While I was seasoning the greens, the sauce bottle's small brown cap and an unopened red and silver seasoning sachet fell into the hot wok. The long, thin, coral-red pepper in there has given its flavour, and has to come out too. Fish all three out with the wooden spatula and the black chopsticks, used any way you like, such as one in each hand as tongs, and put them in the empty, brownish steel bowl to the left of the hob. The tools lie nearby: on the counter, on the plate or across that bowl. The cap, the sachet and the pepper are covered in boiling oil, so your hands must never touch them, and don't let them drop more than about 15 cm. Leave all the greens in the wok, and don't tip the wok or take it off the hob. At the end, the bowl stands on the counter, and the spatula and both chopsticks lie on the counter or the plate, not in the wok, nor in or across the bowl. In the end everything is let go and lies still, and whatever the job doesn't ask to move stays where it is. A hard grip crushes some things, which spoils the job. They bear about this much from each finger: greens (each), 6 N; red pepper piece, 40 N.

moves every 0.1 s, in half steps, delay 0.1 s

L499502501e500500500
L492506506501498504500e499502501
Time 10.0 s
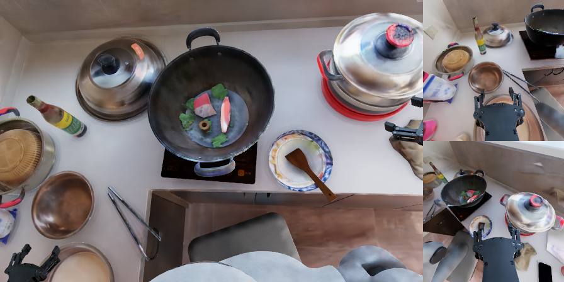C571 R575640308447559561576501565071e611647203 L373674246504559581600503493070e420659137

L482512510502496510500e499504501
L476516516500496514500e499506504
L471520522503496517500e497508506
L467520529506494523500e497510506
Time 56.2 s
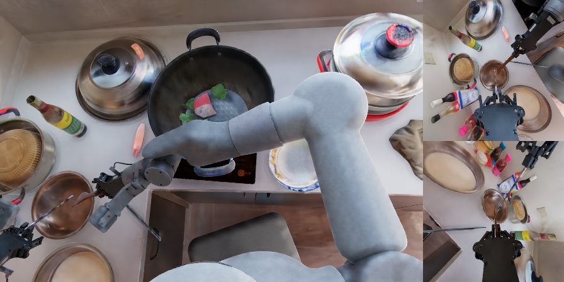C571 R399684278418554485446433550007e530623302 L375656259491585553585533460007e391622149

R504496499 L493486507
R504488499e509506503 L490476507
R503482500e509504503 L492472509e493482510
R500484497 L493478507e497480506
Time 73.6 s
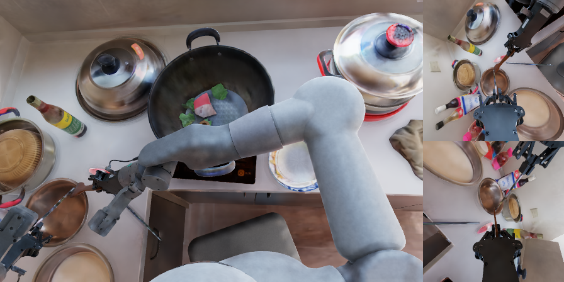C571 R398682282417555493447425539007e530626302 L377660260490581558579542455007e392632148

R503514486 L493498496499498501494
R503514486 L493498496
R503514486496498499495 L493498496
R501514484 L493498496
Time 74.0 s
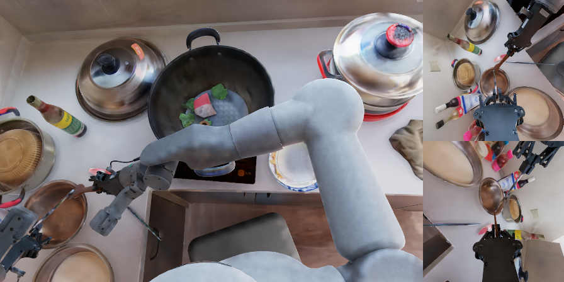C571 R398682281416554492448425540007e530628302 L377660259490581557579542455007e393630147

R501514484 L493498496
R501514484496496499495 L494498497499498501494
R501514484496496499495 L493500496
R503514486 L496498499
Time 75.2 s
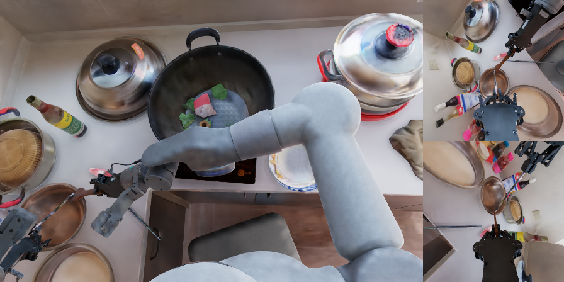C571 R397685279416554489447426541007e530631302 L377660258490582557579541455007e393630146

L494500500
hold
hold
hold
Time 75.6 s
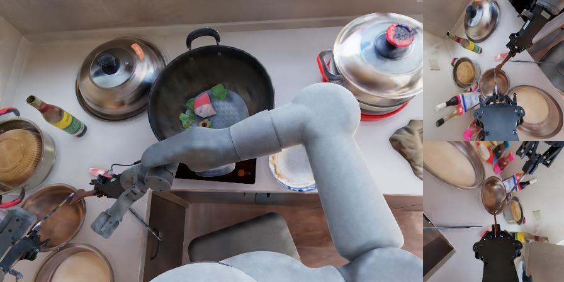C571 R397685279416554489447426541007e530631302 L376660258489582557579542455007e394629146

hold
hold
hold
R500492500 L497490500
R500482500 L493480499
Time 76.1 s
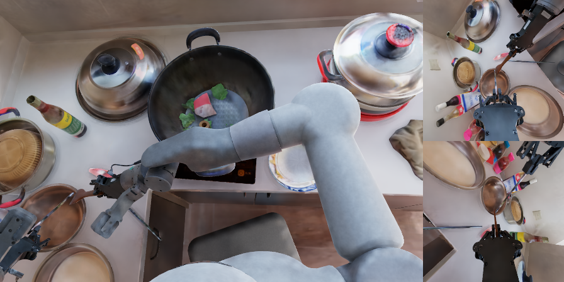C571 R397684279416554489447426541007e530631302 L376660258489582557579542456007e393629146

R500472500 L490476499
R501470504 L490474499
R509474508 L490476507501496496494
R517478511501504504495 L489478517504492493494
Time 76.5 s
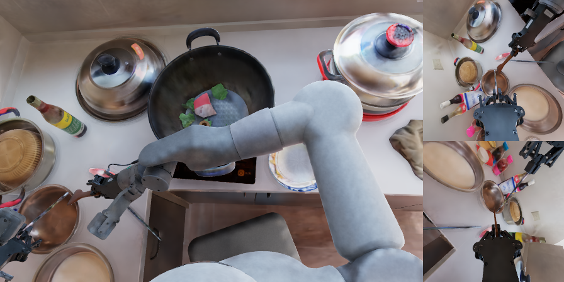C571 R398680278417554488446426541007e531629302 L374655258489581557580541457007e392628148

R516484510 L495486514503494494494e490486510
R517486508 L495486514503494491494e492484509
R520482511504502501495 L493486516503492489494
R514484511 L495490514503494494494
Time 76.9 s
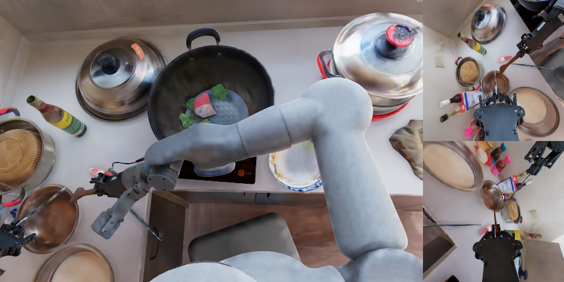C571 R402678280416553491448425541007e535628303 L372652261491581558585536462007e390626150

R516484510503504500495 L497492511503496494494
R521482509 L496490513503496489494
R517484508501502501495 L496490513504498490494
R516484510504504499495 L497494511504498490494e497488503
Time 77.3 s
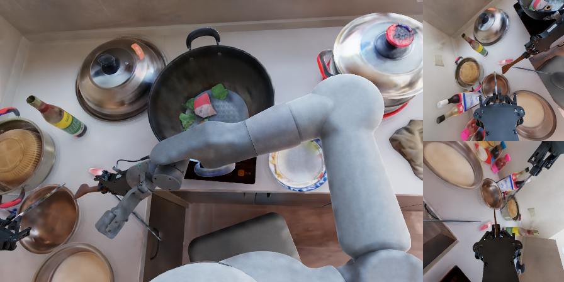C571 R405675280416554492448425541007e539626303 L371650264494580560588532465007e388626152

R520482511506506497495 L497498511504498487494e497486503
R516484507 L494502506501498490494
R517486508503502497495 L496504507500500489494
R523486511503504494495 L497508511500500486494
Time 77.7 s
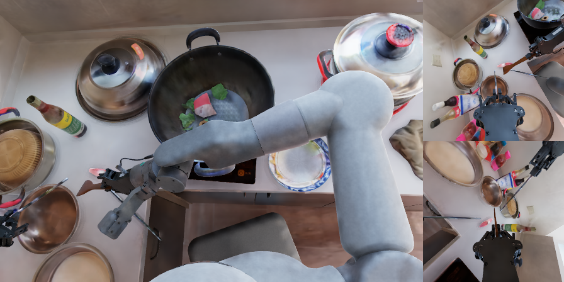C571 R409674281418556496447425540007e541623303 L371649265500579561591526467007e387625153

R514484511503504497495 L500506508500500489494
R516486510504504496495 L499512507500500489494
R523488511505506491495 L497518509501502484494
R517486508506504494495 L496514507500502489494
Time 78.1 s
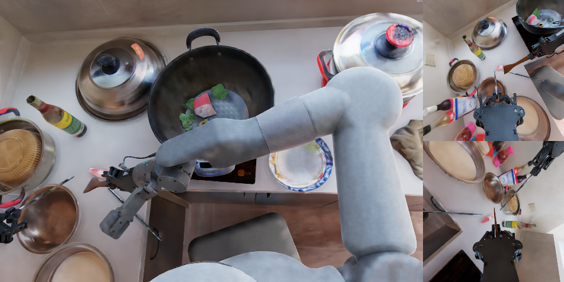C571 R413672283421561500444427540007e543620303 L370651267508578562593517466007e386625155

R514488508504504493495 L494518506498502490494
R520490511504506490495 L496526504500504489494e499488504
R516488510504504493495 L497522503498504490494e500488500
R514490508504504493495 L491524497500504494494
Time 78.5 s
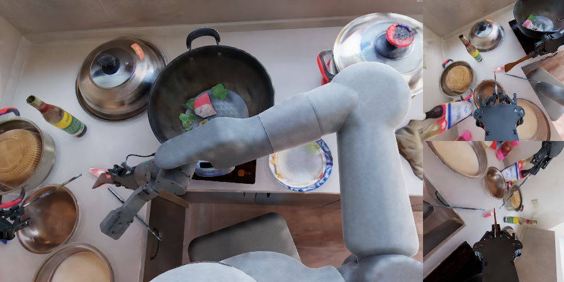C571 R416671284424565503441429540007e544616303 L369654268514577562593512465007e385624156

R516492510503504491495 L493524499503508494494
R509492505503502494495 L493522496500504494494
R509494508503504494495 L494522494500504494494
R511496508503504491495 L496526496501508496494
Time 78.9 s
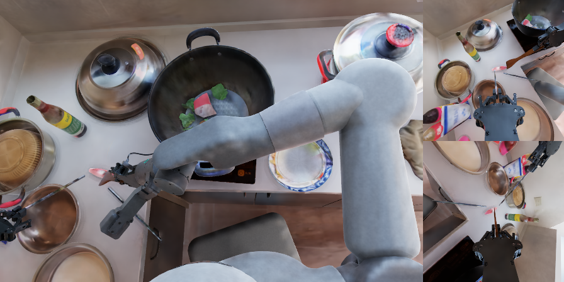C571 R419671285429570506438433540007e544613302 L368659268519576562591509461007e385623156

R509494505503502494495 L494522494500506497494
R507494507503504494495 L493520493500508497494
R511496508503504491495 L493524493503512497494
R506494506503502494495 L494522494501506499494
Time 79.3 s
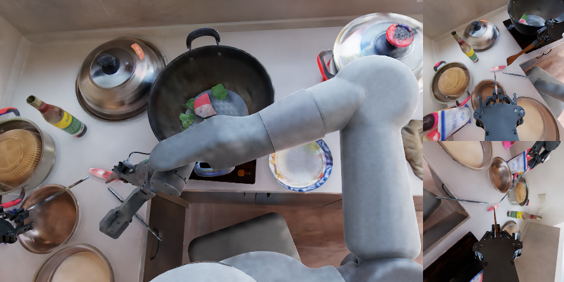C571 R422671286433574509434436540007e543610302 L366663267525574562589508455007e385623156

R506494508504504496495 L496522493501506499494
R509498508503504494495 L494524492501510499494
R506498506 L493520490500506497494
R501496504 L499522496
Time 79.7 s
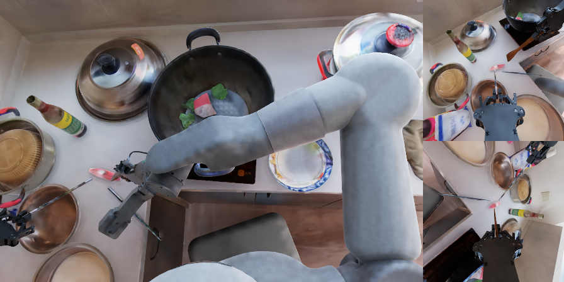C571 R423671287436576511433438540007e543608301 L365667266528573562587508451007e385623156

R499496504 L501528499
R499496504 L501524499
R499498504 L504522499
R499498504 L503526500
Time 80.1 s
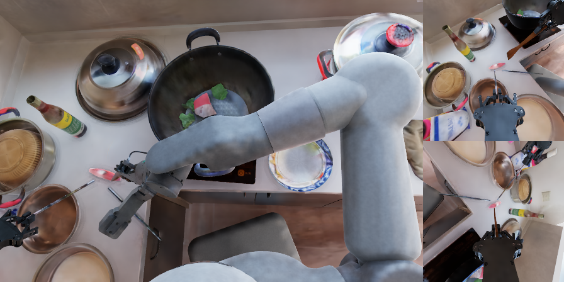C571 R423671287436576511433438540007e543608301 L365671266528573562587508451007e385623156

R500498503 L504524499
L503518497
L507508510
L509504522
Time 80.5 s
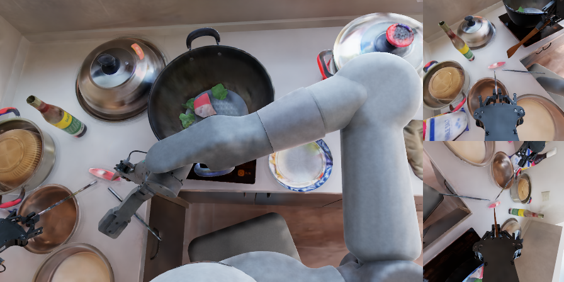C571 R423670287436576511433438540007e543608301 L365674266528574562587508451007e385623157

L512500522
L510500521
L512500522
L515500525
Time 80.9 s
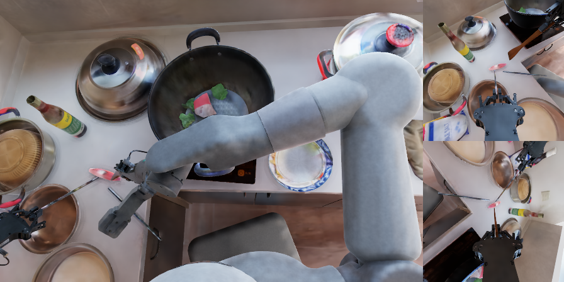C571 R423670287436576511433437540007e543608301 L366675270528574562587508451007e383624159

L515500525
L516498524
L517498522
L517498522
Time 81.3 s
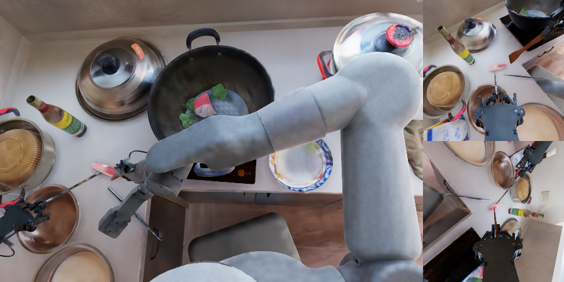C571 R423670287436576511433438540007e543608301 L368675274528574562587508451007e381625161

L519500524
L520498522
L522498521
L522498521
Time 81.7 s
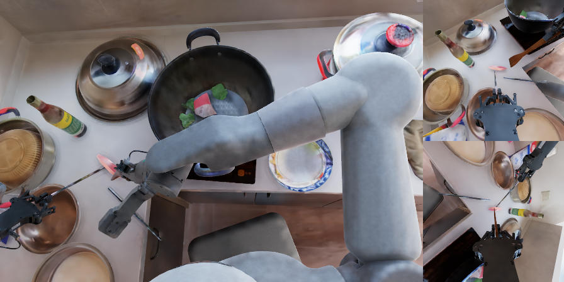C571 R423670287436576511433438540007e543608301 L372675279528574562587508451007e380625164

L523500519
L523500517
L523498517
L516498512
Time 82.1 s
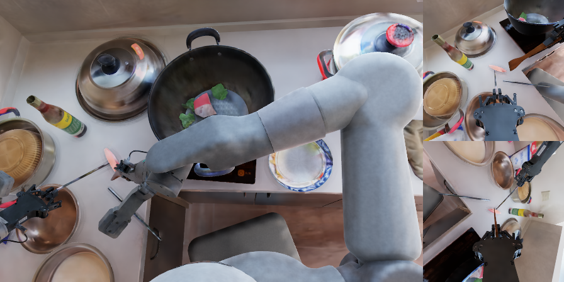C571 R423670287436576511433438540007e543608301 L375675282528574562587508451007e379626165

L516498510
L516500510
L519500510
L511494505
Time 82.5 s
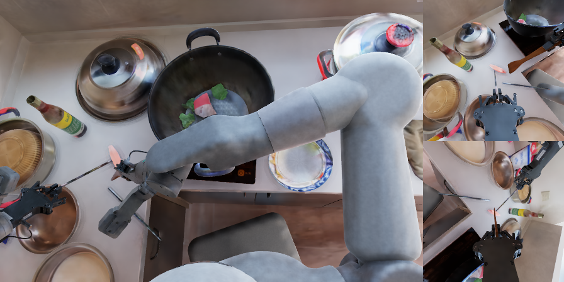C571 R423670287436576511433438540007e543608301 L377675284528574562587508451007e378626166

L504488501
L501486499
L499488499
L497490500
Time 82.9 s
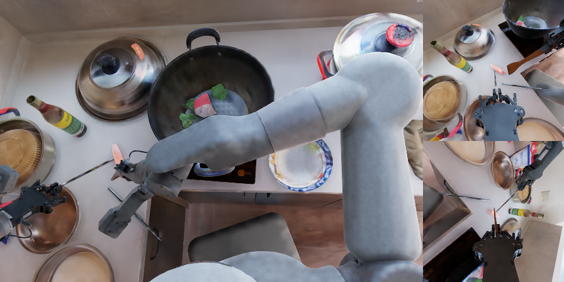C571 R423670287436576511433438540007e543608301 L378672284529573562587508451007e378626167

L497492500
L499494499
L499494499
L499492499
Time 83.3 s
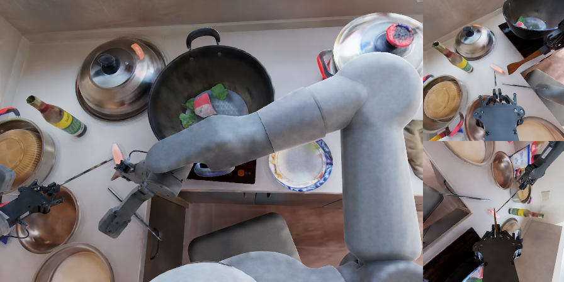C571 R423670287436576511433438540007e543608301 L377671284529573562587508451007e378626167

L499492499
L500494500
L499494499
L499494499
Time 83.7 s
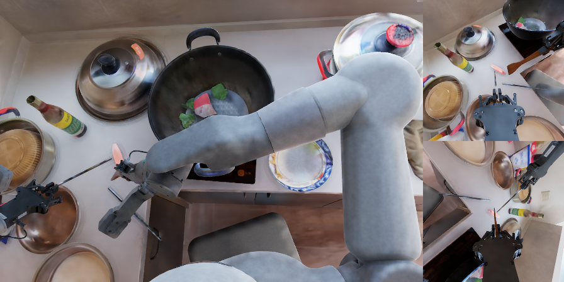C571 R423670287436576511433438540007e543608301 L377670284529573562587508451007e378626167

L499494499
L499494499
L499494499
L499494499
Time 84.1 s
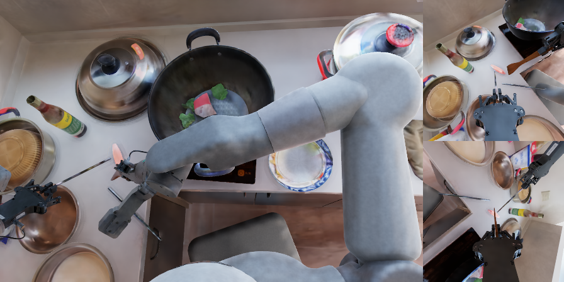C571 R423670287436576511433438540007e543608301 L377669283529573562587508451007e378626167

L499494499
L499494499
L499494499
hold
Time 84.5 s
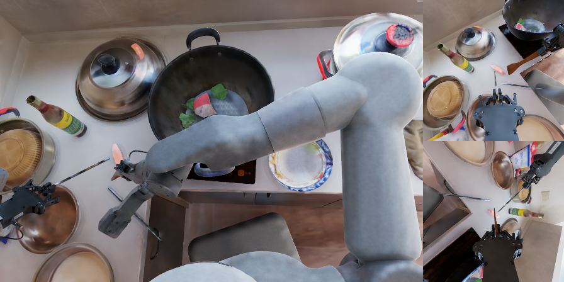C571 R423670287436576511433438540007e543608301 L377668283529573562587508451007e378626167

hold
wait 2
L495506509
L489512517
L488518521
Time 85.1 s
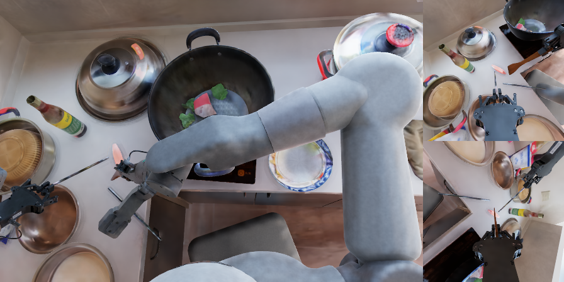C571 R423670287436576511433438540007e543608301 L376668285528573562587508451007e378626168

L489516517
L495518517
L498522520
L499524518
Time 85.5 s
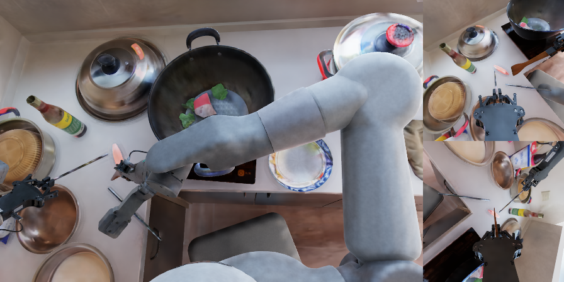C571 R423670287436576511433438540007e543608301 L374671288528573562587508451007e376627171

L512518514
L523514511
L530508509
L528504508
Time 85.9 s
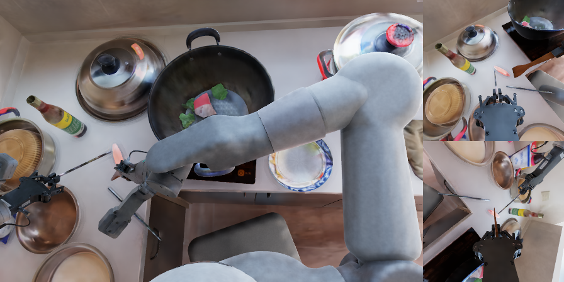C571 R423670287436576511433438540007e543608301 L376674291528573562587508451007e376628173

L527502507
L527502507
L527500504
L528500502
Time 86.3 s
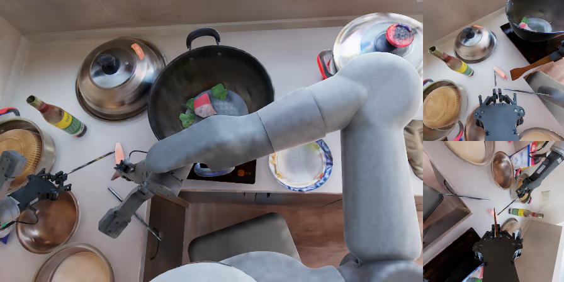C571 R423670287436576511433438540007e543608301 L381674292528574562587508451007e375628173

L527500501
L525500499
L511490500
L499478499
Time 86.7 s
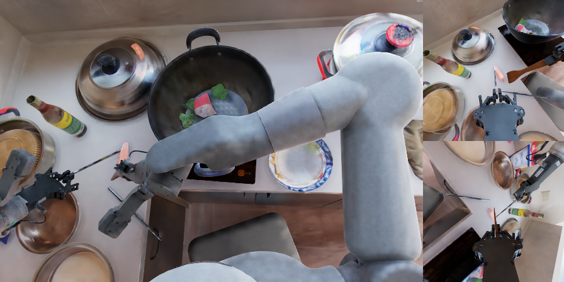C571 R423670287436576511433438540007e543608301 L385674292529574561587507451007e376628173

L493480502
L490482496500496497494
L488482489497494494494
L486476486497490494494
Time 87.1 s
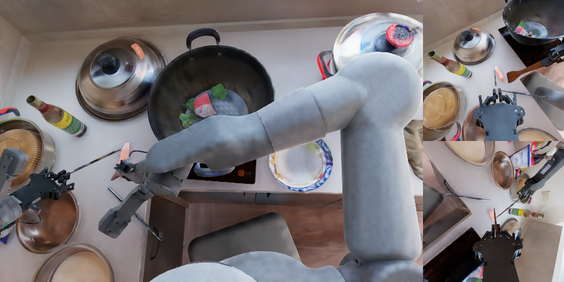C571 R423670287436576511433438540007e543608301 L383670291529574561588505452007e376627172

L486478489500490494494
L486480486500490494494
L484480485497490494494
L484478485497490494494
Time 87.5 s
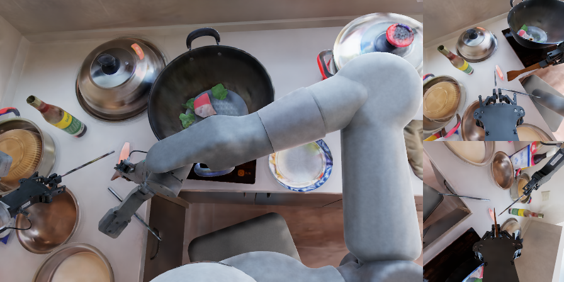C571 R423670287436576511433438540007e543608301 L380666288527574562591501459007e377627170

L488480486498492493494
L487482482498490493494
L485482480498490493494
L485482480497490494494
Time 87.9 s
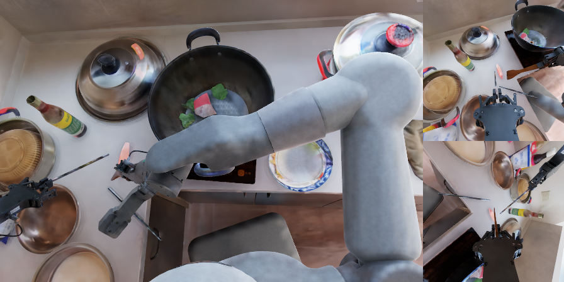C571 R423670287436576511433438540007e543608301 L377662284526573563594496465007e378627168

L488484483497490494494
L488484483498490493494
L485486480498490493494
L485484478497490494494
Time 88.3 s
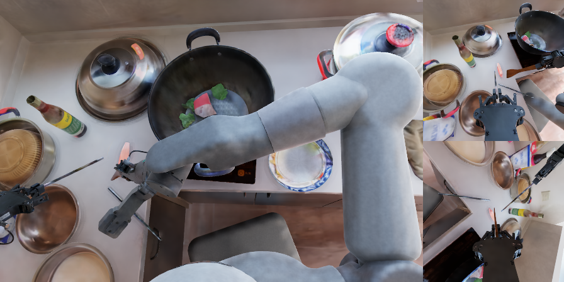C571 R423670287436576511433438540007e543608301 L375659281525573563595492471007e379626165

L487486479499492496494
L487486479500492494494
L487488476498490493494
L487488476497490494494
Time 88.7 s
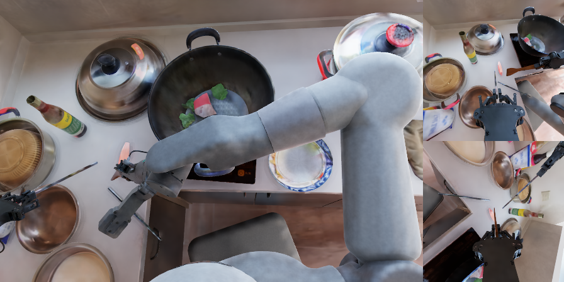C571 R423670287436576511433438540007e543608301 L372657276524573563597487478007e381626162

L488488478497490494494
L487488479498490493494
L485488478498490493494
L484490476497490494494
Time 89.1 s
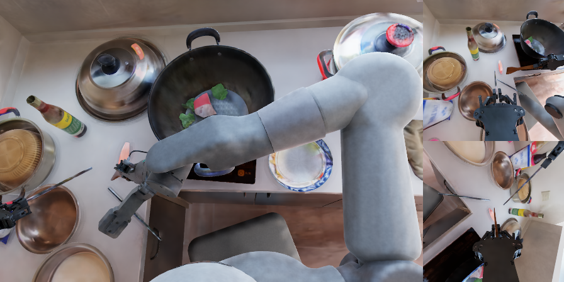C571 R423670287436576511433438540007e543608301 L370655272523574564597483485007e382626160

L485490478497490494494
L485490478498490493494e512480484
L484490476498490493494e514476483
L480498472496490496494
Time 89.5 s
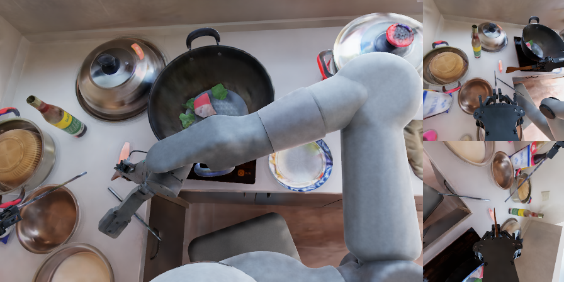C571 R423670287436576511433438540007e543608301 L366652267522574564597478493007e385624157

L484496476496490493494
L485496478499494496494
L483496478
L480498475e514474488
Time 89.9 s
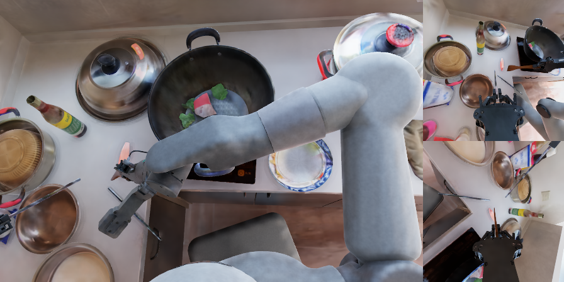C571 R423670287436576511433438540007e543608301 L363651262521574564597475497007e387621154

L483498478e514470488
L483504475
L481506476
L478508476
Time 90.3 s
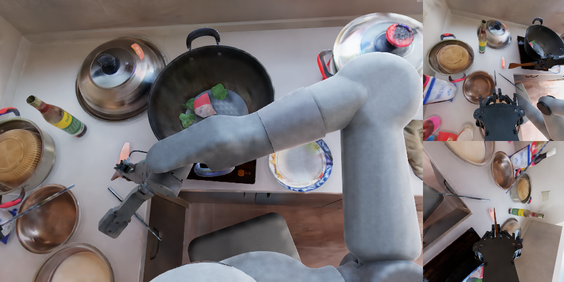C571 R423670287436576511433438540007e543608301 L359651258521574564597475497007e389618152

L481508479
L481510479
L481512479
L481514479e507482498
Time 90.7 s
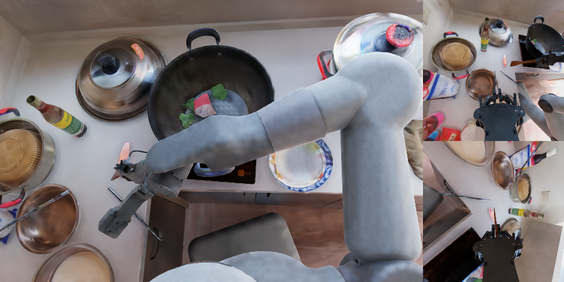C571 R423670287436576511433438540007e543608301 L356652254521574564597475497007e390616151

L480516481e506484500
L481520482
L483522483
L483522483
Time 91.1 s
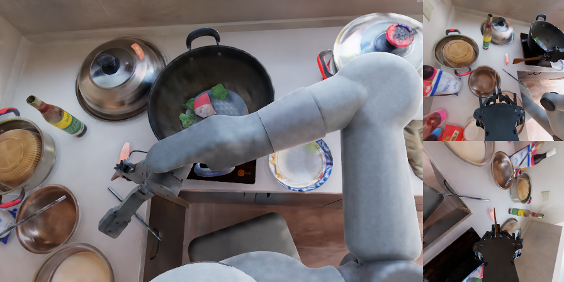C571 R423670287436576511433438540007e543608301 L352656250521574564597475497007e391614151

L483522483
L487524488
L491528489
L491530492
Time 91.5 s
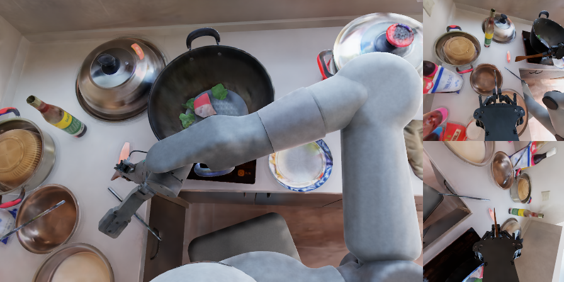C571 R423670287436576511433438540007e543608301 L349660248521574564597475497007e391614151

L491526492
L496526496
L499528499
L500530500
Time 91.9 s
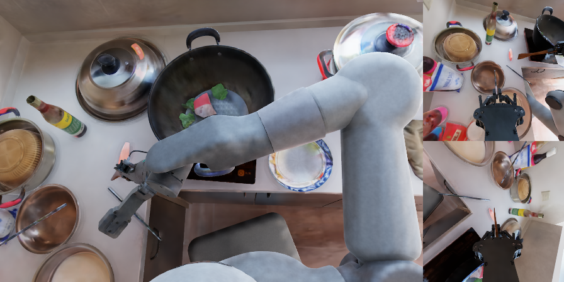C571 R423670287436576511433438540007e543608301 L347666247520574564597475497007e391615150

L503530500
L511522508
L520514517
L524506521
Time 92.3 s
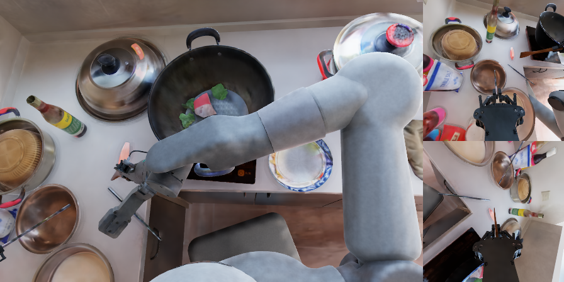C571 R423670287436576511433438540007e543608301 L349670248520574564597476498007e391616150

L526502522
L526500522e496518499
L524500521e496520499
L517500514
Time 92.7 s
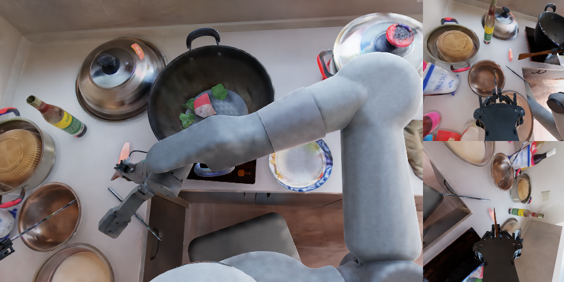C571 R423670287436576511433438540007e543608301 L353670251520574564597475498007e391617150

L516502512
L517502514
L517502514
L517502514
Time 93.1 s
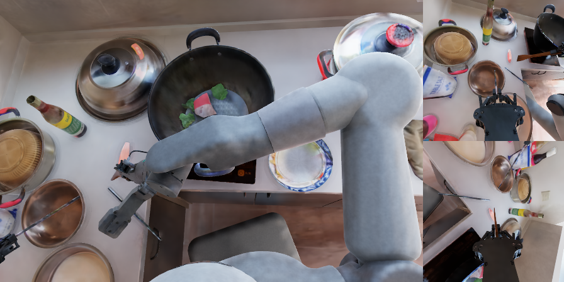C571 R423670287436576511433438540007e543608301 L355670254520574564597475498007e391619150

L517502514
L516502512
L514502511e496516501
L513502510e496516501
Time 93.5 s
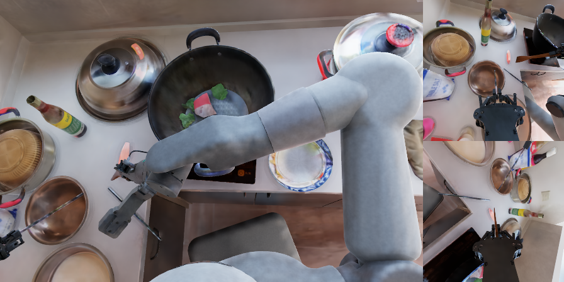C571 R423670287436576511433438540007e543608301 L357670255520574564597475498007e391619150

L513500510
L511502508
L511502508
L510502507
